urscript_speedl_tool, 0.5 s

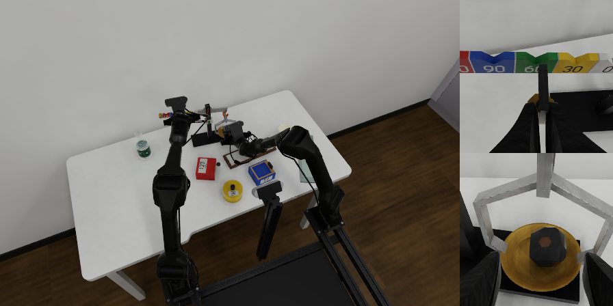R 0 1102 900, -34 47 81, 92 0 39, 50. L -199 954 856, -14 70 70, 98 -2 21, 5. Camera 1181, 0 81 58, 100 0 0

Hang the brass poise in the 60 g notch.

speedl(in_tool([0.000, 0.000, 0.000, 0.00, 0.00, 0.00]), a=5) # right
rq_move(123) # right
speedl(in_tool([0.025, -0.001, 0.025, 0.00, 0.00, 0.00]), a=5) # left
rq_move(255) # left
